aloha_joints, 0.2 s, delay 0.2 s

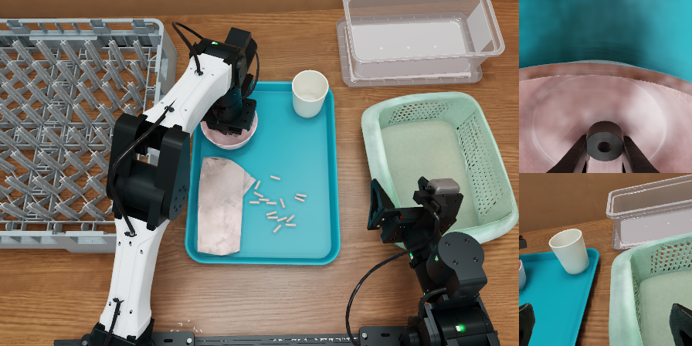R joints 8 17 6 -3 -1 12, 253 -212 162, 96 14 -24, 9 -97 -20, 85. L joints -21 141 116 -67 0 -6, 437 82 20, -2 0 -100, -25 -97 0, 21. Camera 9 19 868, 36 1 -93, -2 -100 -1
[-0.362, 2.456, 2.029, -1.170, -0.004, -0.111, 0.23, 0.147, 0.298, 0.098, -0.044, -0.022, 0.203, 0.91]

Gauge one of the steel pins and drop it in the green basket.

[-0.356, 2.409, 2.143, -1.309, -0.005, -0.099, 0.00, 0.373, 1.071, 0.771, -0.437, 0.077, -0.019, 0.61]
